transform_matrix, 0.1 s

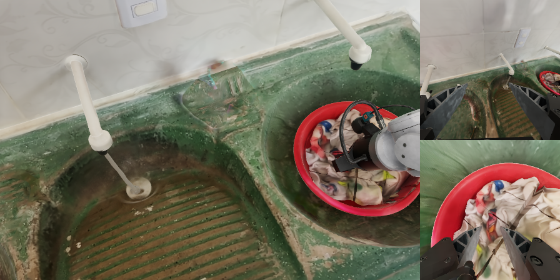R 373 -385 -39, 38 1 -93, 1 -100 0, 35. L 357 288 335, 78 -25 -58, -29 -96 2, 83. Camera 114 36 729, 47 -19 -86, -37 -93 0
right matrix: 0.926 0.010 0.379 0.373 0.008 -1.000 0.007 -0.385 0.379 -0.004 -0.926 -0.039; gripper: 0.035
left matrix: 0.558 -0.293 0.776 0.357 -0.152 -0.956 -0.251 0.288 0.816 0.023 -0.578 0.335; gripper: 0.083

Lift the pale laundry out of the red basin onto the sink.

right matrix: 0.926 0.011 0.379 0.372 0.008 -1.000 0.009 -0.384 0.379 -0.005 -0.926 -0.041; gripper: 0.000
